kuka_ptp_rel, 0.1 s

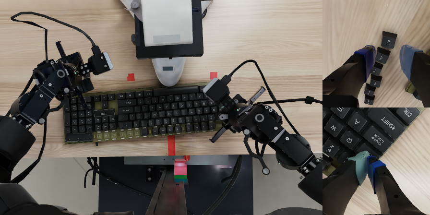R joints 6 45 -48 99 33 0 -46, 197 -134 39, 20 17 -97, 70 -71 2, 0. L joints -35 -46 61 72 -21 -29 41, 294 224 35, 21 -4 -98, -92 -34 -18, 26. Camera 147 -7 853, 7 4 -100, -1 -100 -4

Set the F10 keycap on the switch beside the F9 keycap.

L: PTP_REL {A1 -0.11, A2 0.04, A3 0.16, A4 -0.59, A5 0.28, A6 -0.26, A7 -0.47}
L: GRIP(26.0)
